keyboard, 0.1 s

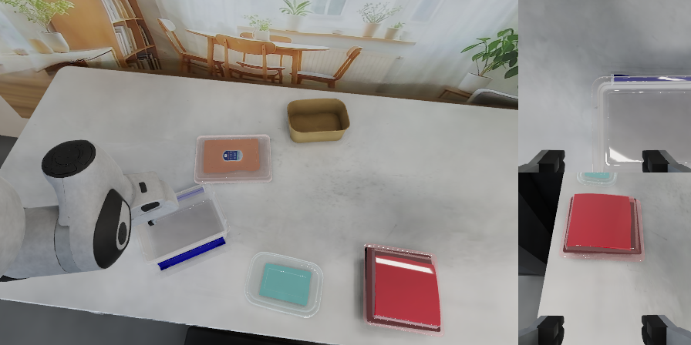R 491 597 114, -36 93 6, 11 -2 99, 54. L -251 662 246, 0 100 2, 92 -1 39, 53. Camera 768, 1 87 49, 100 -1 0

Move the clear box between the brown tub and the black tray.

-
